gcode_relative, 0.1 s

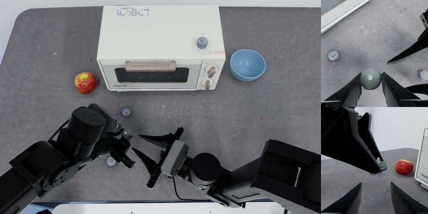R 214 75 137, 50 87 -1, 87 -50 0, 37. L 232 115 157, 49 -45 -75, -68 -73 0, 26. Camera 5 23 779, 44 0 -90, -2 -100 -1

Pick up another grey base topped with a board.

T1 G91 G1 X3.4 Y6.1 Z1.4 A-0.2 B-0.1 C0.0 S37.9
T2 G91 G1 X0.0 Y0.0 Z0.0 A0.0 B0.0 C0.0 S19.4
